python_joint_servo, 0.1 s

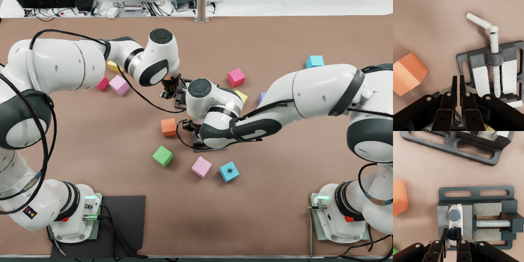R joints 49 27 14 -112 -9 139 63, 280 26 83, 0 1 -100, 10 -99 -1, 15. L joints -40 18 -3 -119 2 138 -110, 436 135 121, 0 0 -100, 91 -41 0, 6. Camera -85 24 1035, 36 1 -93, 0 -100 -1
right.servo_j([0.860, 0.470, 0.243, -1.963, -0.157, 2.434, 1.100])
right.gripper.move(0.015)
left.servo_j([-0.696, 0.316, -0.050, -2.082, 0.038, 2.401, -1.916])
left.gripper.move(0.006)

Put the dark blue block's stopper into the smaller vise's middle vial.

right.servo_j([0.859, 0.468, 0.243, -1.965, -0.157, 2.430, 1.099])
left.servo_j([-0.699, 0.312, -0.046, -2.084, 0.038, 2.399, -1.916])
